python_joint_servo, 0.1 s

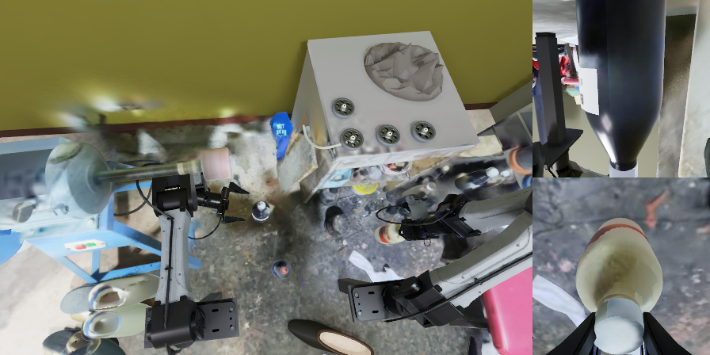R joints -50 139 45 3 0 -48, 163 -438 159, -1 1 -100, -4 -100 -1, 28. L joints 5 194 123 -75 67 -33, 311 114 123, -23 -95 -22, 97 -23 -1, 97. Camera 121 80 1006, 31 -6 -95, -10 -99 3
right.servo_j([-0.881, 2.425, 0.778, 0.060, 0.006, -0.842])
right.gripper.move(0.028)
left.servo_j([0.088, 3.386, 2.146, -1.302, 1.175, -0.571])
left.gripper.move(0.097)

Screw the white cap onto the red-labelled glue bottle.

right.servo_j([-0.893, 2.471, 0.776, 0.058, -0.009, -0.154])
right.gripper.move(0.000)
left.gripper.move(0.098)
